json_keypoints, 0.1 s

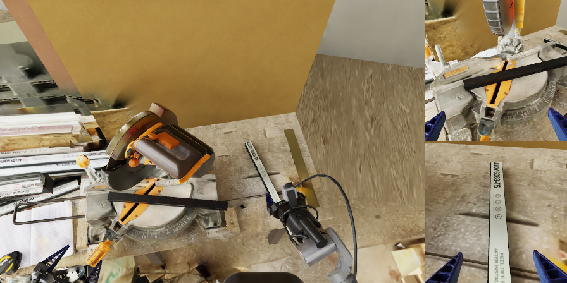R 502 -169 66, 83 31 -45, 35 -94 0, 72. L 243 416 269, 90 -37 -25, -38 -92 0, 103. Camera 67 56 1196, 50 0 -87, -1 -100 -1
{"right": {"points": [401.3, -206.8, 120.5, 485.5, -126.4, 66.2, 517.5, -212.4, 66.0]}, "left": {"points": [135.2, 460.2, 298.8, 219.1, 359.1, 268.5, 266.1, 473.2, 268.7]}}

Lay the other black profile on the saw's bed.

{"right": {"points": [413.8, -202.3, 107.0, 497.7, -130.2, 46.9, 524.2, -201.4, 46.4]}, "left": {"points": [135.2, 460.2, 298.8, 219.3, 359.4, 268.5, 266.0, 472.9, 268.7]}}
